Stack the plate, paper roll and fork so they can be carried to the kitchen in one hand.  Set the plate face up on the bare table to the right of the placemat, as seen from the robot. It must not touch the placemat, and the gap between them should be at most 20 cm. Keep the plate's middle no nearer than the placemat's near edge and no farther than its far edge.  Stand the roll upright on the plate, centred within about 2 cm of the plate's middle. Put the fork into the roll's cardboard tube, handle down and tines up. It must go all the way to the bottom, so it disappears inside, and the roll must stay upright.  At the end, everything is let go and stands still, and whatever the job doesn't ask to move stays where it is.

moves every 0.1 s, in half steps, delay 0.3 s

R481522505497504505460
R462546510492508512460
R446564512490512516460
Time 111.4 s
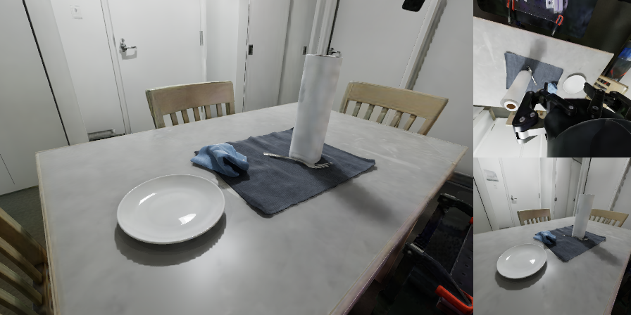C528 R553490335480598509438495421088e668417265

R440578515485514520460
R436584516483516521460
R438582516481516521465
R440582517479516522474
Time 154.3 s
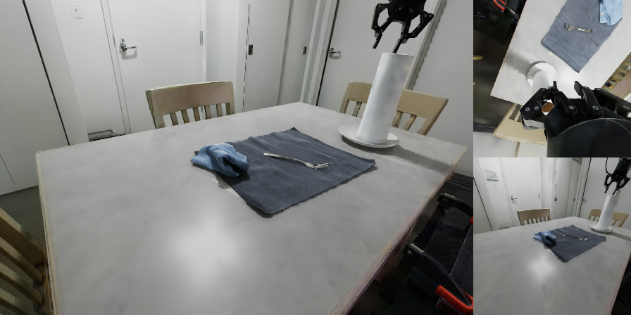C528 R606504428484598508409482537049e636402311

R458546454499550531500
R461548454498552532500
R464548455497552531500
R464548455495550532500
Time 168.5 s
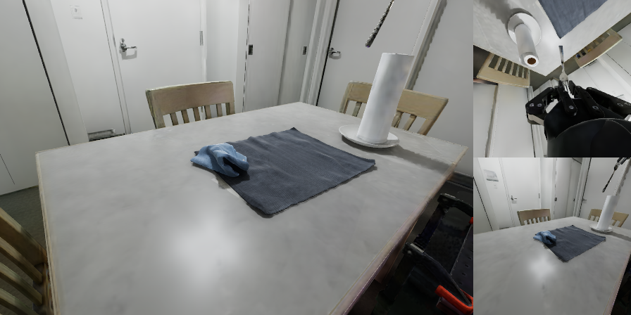C528 R606459428477575563404473497023e644406273

R558512551496488473490
R553518547494490477490
R549518542494492479490
R543518537493494482490
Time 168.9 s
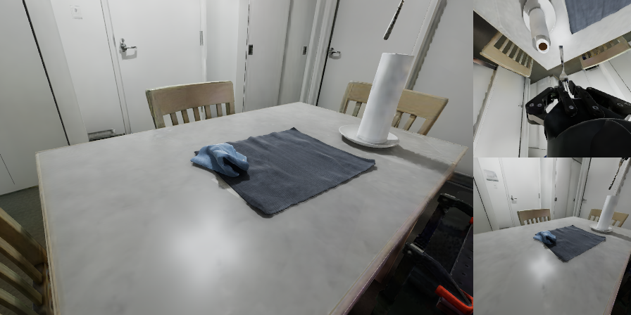C528 R614454434481574565402488485023e644405276

R537518534493496485490
R535518531493496485490
R535518531493496485490
R535520531493496485490
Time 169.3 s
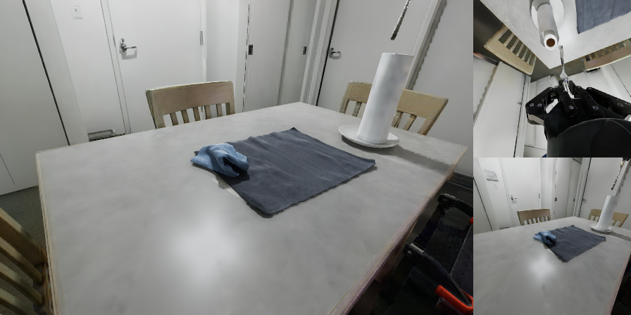C528 R619454437483574565402494482023e644404278

R531520529493496485490
R526520526493496488490
R520520522493496488490
R517520522493498491490
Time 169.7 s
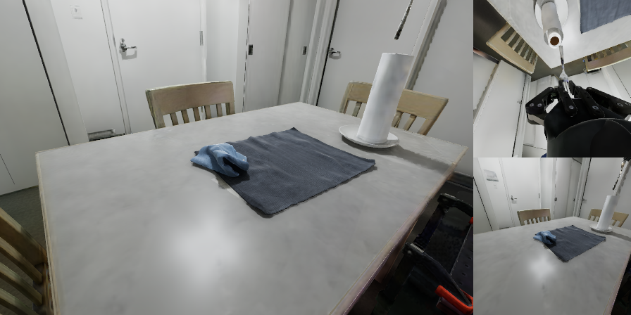C528 R622453439484574565402496481023e644404280

R515520519493498491490
R513520520493498491490
R512516518494498492490
R507512515495498494490
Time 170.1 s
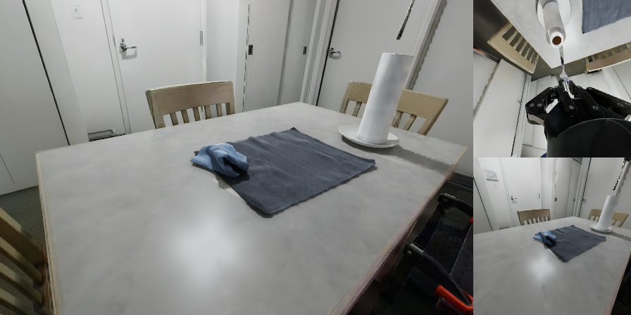C528 R623454439485574565402497480023e644404281

R503506507
hold
R500498497
R501496494
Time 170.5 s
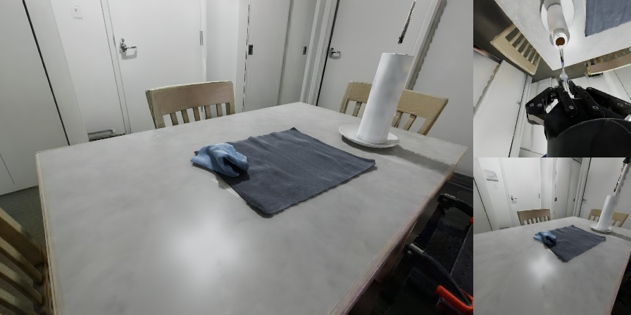C528 R625456442487577563402500479023e643403284

R501498494
R499498493
R499498493
R499498493
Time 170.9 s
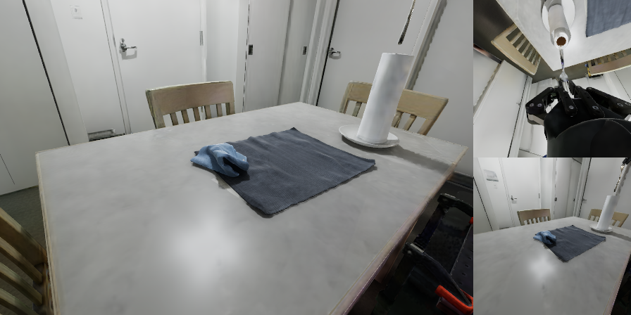C528 R625456443487577563402501479023e643403285

R499498493
R498500494
R499502496
R499504496
R498504497
R498504497
hold
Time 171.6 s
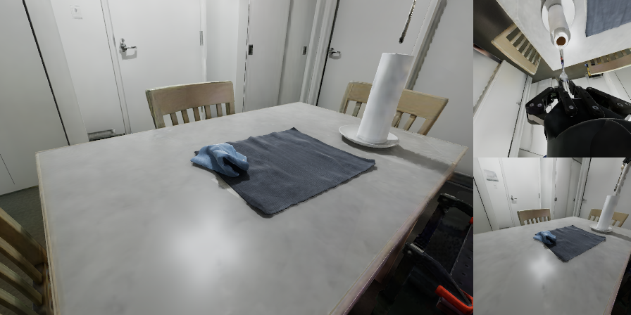C528 R625455442487577563402501479023e643403284

hold
hold
hold
hold
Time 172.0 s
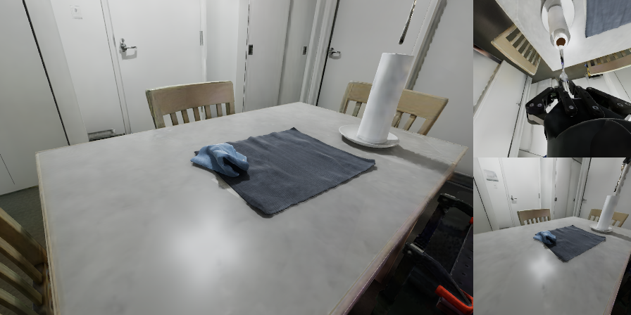C528 R625456442487577562402501479023e643403284

R500528503
R500560503
R500582503
R502598506
R505602509
R504600512
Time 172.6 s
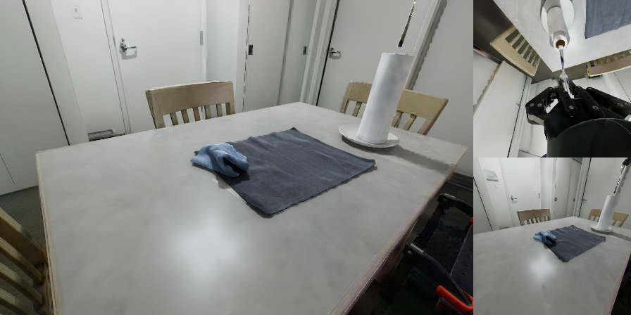C528 R624460441487577562402500479023e643403284

R503600513
R503600513
R504596515
R504570515
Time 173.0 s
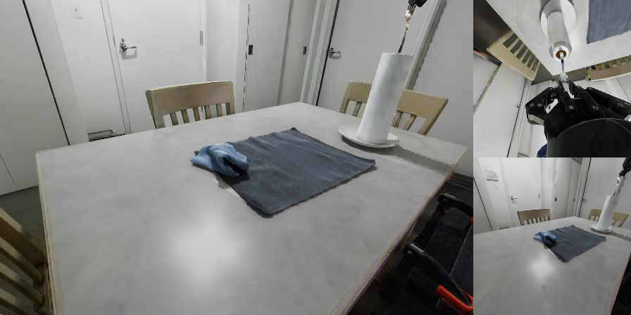C528 R624474440487577562402501479023e643402287

R505560516
R507550515
R507546515
R508544514
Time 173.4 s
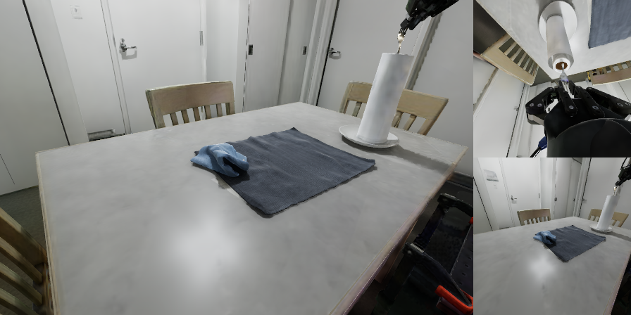C528 R624487440487577562402501478023e642402293

R508538514
R508530514
R508526514
R508522514
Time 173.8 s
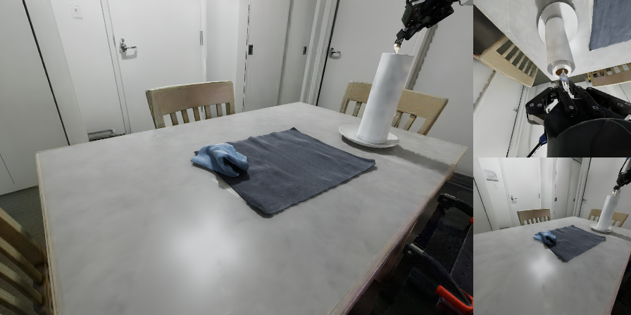C528 R624494440486577562402500478023e642402296

R508522514
R508524514
R510520512
R510516512
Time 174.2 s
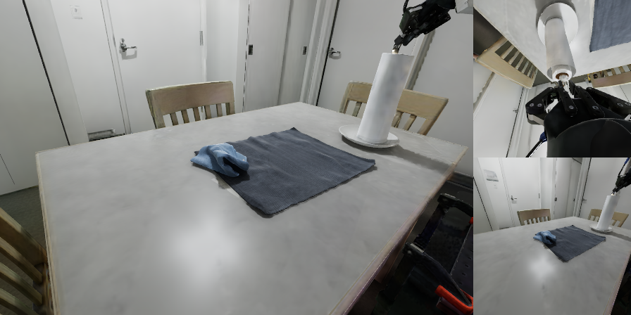C528 R624497440486577562402500478023e641402299

R510510512
R510506512
R510504512
R510504512
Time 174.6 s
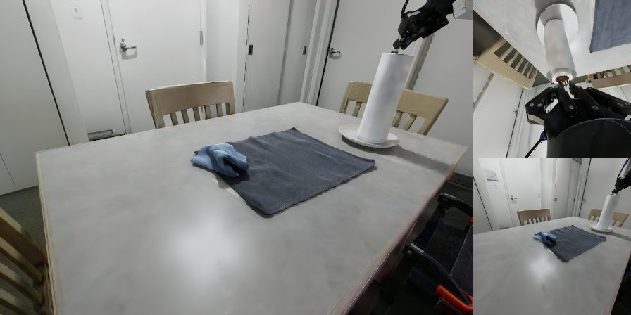C528 R623499440486577562403500478023e641402300

R509504511
R506504511
R503500507
R501498507
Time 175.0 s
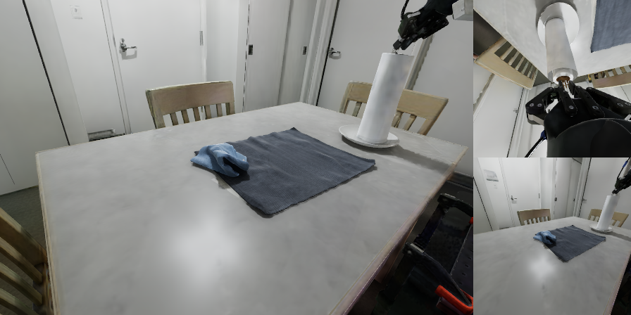C528 R624500441486577562402500478023e641402301

R499496506
R500496503
hold
hold
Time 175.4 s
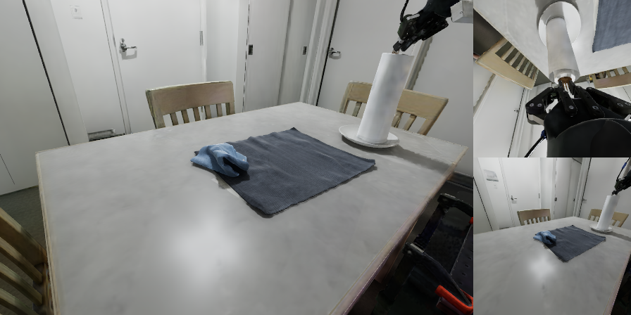C528 R625501441487577563402501479023e640402302

hold
hold
R500500500498500501540
R500500500498500501540
R499500498498500501539
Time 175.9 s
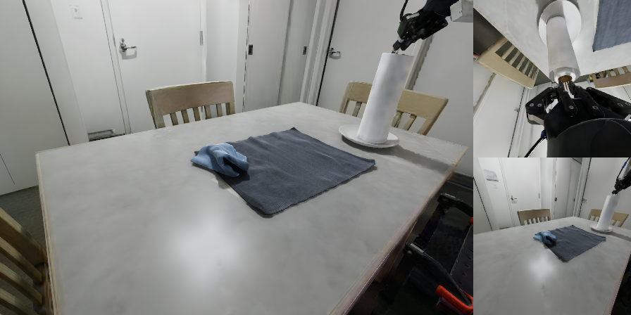C528 R625500442487577563402501479023e640402302

R499502498498500501530
R499502498498500501522
R499502498498500501513
R500502497500500500505
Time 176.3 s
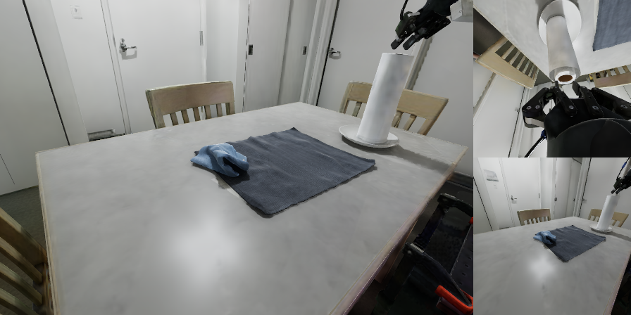C528 R625500442487576563402501479045e640402302

hold
hold
hold
hold
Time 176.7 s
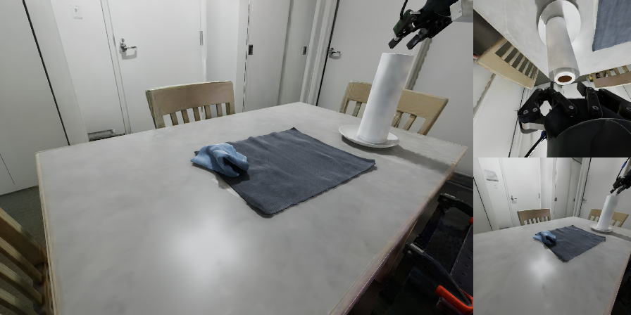C528 R625500442487577563402500480062e640402302

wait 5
R503462488
R504422476
R507386467
R509362457
R508390463
R507430471
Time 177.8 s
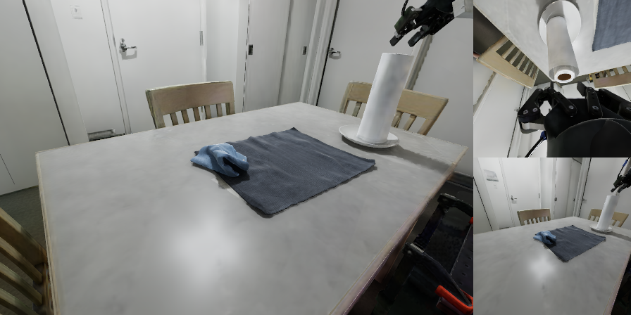C528 R625496441487577563402501479062e640402299

R505470481
R501494489
R501504492496504498500
R501504494496504498500
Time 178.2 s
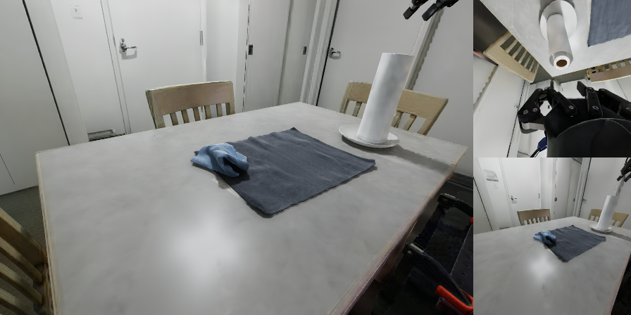C528 R626481437486576564403500478062e643402287

R502502496
hold
hold
hold
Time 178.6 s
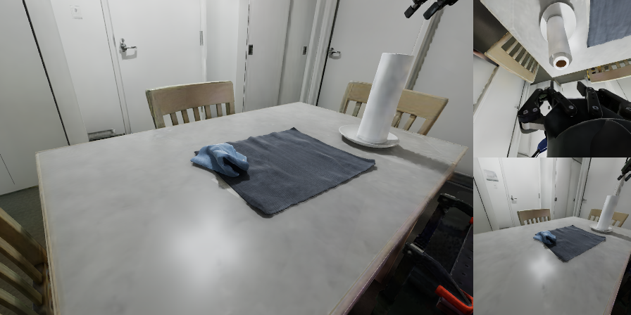C528 R626481437486576563402501478062e642403286

hold
hold
hold
hold
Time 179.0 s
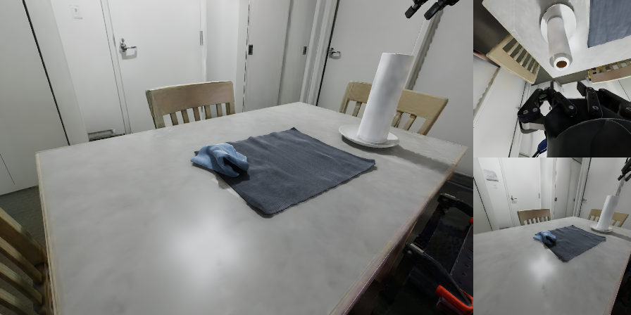C528 R626481436487577563402501479062e642403285

hold
hold
hold
hold
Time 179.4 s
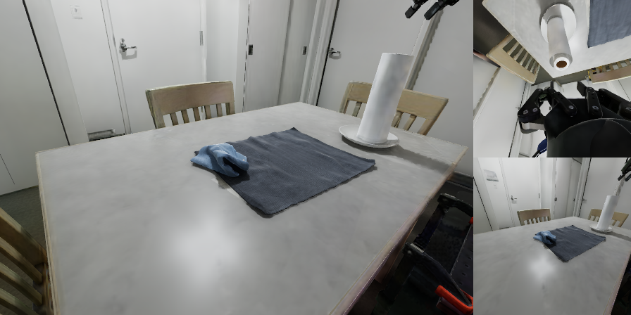C528 R626481436487577563402501479062e642403285

hold
hold
hold
hold
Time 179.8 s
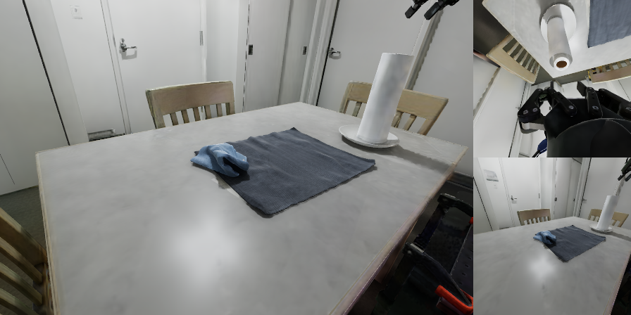C528 R626481436487577563402501479062e642403285

hold
hold
hold
hold
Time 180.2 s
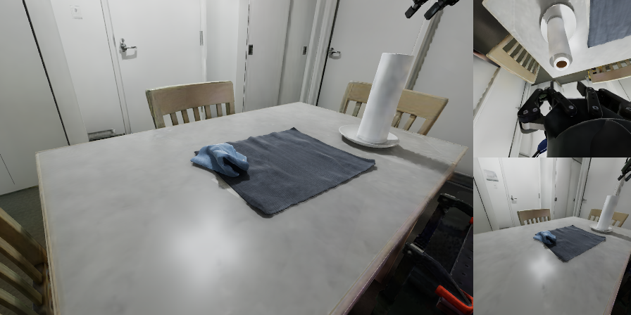C528 R626481436487577563402501479062e642403285

done
